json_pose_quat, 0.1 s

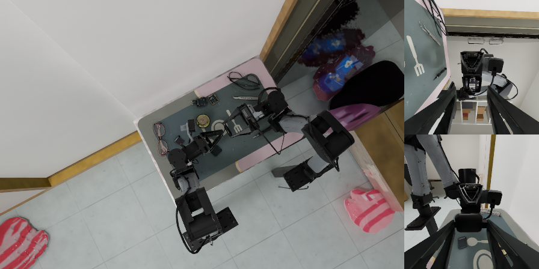R 290 -15 158, 0 100 0, 100 0 -2, 56. L 294 28 156, 4 -100 0, 4 0 100, 53. Camera 193 158 1288, 11 -7 -99, -50 -86 0
{"right": {"position": [0.290, -0.015, 0.158], "rotation": [0.505, -0.504, -0.497, -0.495], "gripper": 0.056}, "left": {"position": [0.294, 0.028, 0.156], "rotation": [0.707, 0.707, 0.028, -0.001], "gripper": 0.053}}

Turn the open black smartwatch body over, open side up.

{"right": {"gripper": 0.052}, "left": {"position": [0.294, 0.026, 0.161], "rotation": [0.708, 0.707, 0.013, -0.004]}}
